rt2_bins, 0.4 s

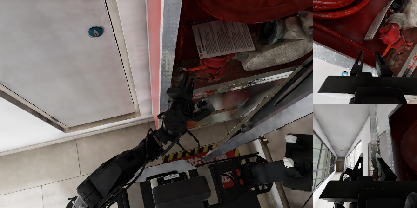R 52 -195 433, 31 57 76, 88 -48 0, 31. L 325 -122 184, 84 -54 0, -31 -49 -81, 28. Camera 51 46 862, 31 -7 -95, -23 -97 0

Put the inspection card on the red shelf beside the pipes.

0 123 127 133 133 125 138 173 132 113 127 132 125 132 186
